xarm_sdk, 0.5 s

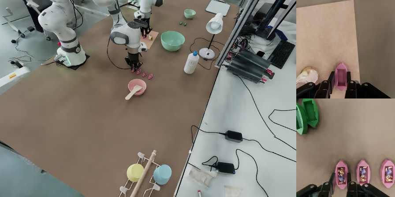R 424 -397 19, 0 0 -100, 100 2 0, 25. L 298 16 22, 0 0 -100, -100 -2 0, 25. Camera 861 -1142 883, -21 53 -82, 89 45 6
right.set_servo_cartesian([424.4, -396.9, 18.9, -179.8, -0.1, 91.1])
right.set_gripper_position(242)
left.set_servo_cartesian([298.5, 16.5, 21.8, 179.9, 0.1, -89.0])
left.set_gripper_position(241)

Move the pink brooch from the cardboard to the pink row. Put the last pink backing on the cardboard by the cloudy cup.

right.set_servo_cartesian([418.7, -397.7, 20.2, -179.6, -0.1, 90.3])
right.set_gripper_position(374)
left.set_servo_cartesian([298.5, 17.6, 22.4, 179.9, 0.1, -89.0])
left.set_gripper_position(0)
